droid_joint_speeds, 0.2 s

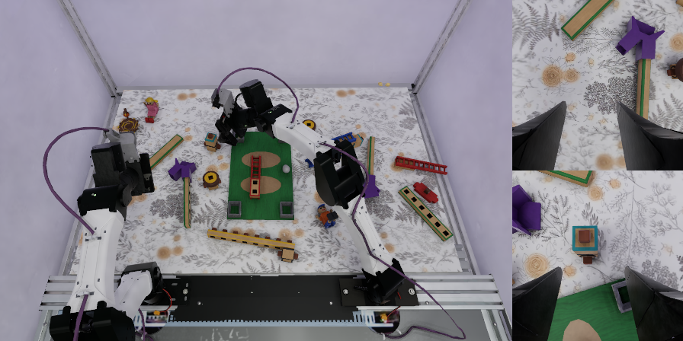R joints 35 142 125 -20 -32 -21, 477 130 99, 25 82 -52, 96 -29 0, 65. L joints 8 53 49 -39 1 0, 260 341 165, 72 10 -68, 13 -99 -1, 53. Camera -169 11 944, 51 1 -86, 1 -100 -1

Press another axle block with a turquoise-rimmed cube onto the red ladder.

[0.01, -0.01, -0.02, 0.01, 0.01, 0.00, 0.28, 0.01, 0.00, 0.00, 0.00, 0.01, 0.02, 0.41]
